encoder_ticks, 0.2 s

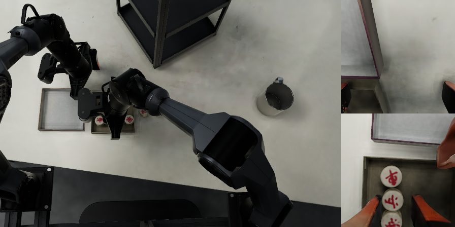R joints 51 125 -89 16 50 -53, 212 117 41, -6 26 -96, 99 17 -1, 35. L joints -12 110 -64 -23 58 -88, 305 183 26, -9 -29 -95, 99 5 -10, 100. Camera -2 0 858, 28 -6 -96, 11 -99 9
2633,3472,1034,2232,2615,1441,35,1916,3300,1317,1787,2708,1050,100

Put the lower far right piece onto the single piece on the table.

2651,3492,993,2237,2625,1460,35,1922,3293,1297,1779,2678,1077,100
